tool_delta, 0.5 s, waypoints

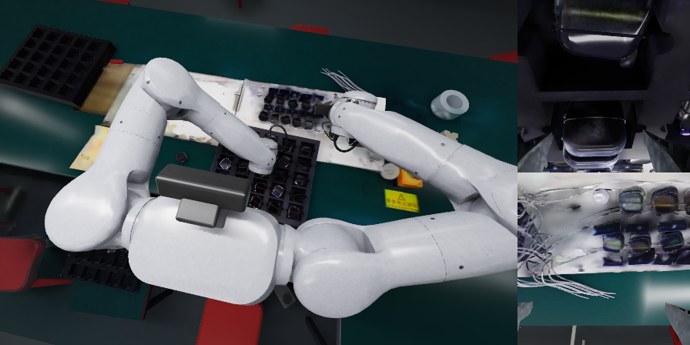R 258 615 395, 14 81 57, -97 0 24, 82. L 45 787 369, 14 81 57, -97 -1 24, 58. Camera 864, 0 96 28, 100 0 0

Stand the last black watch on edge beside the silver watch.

R500500501500500499501 L459542444506508468524
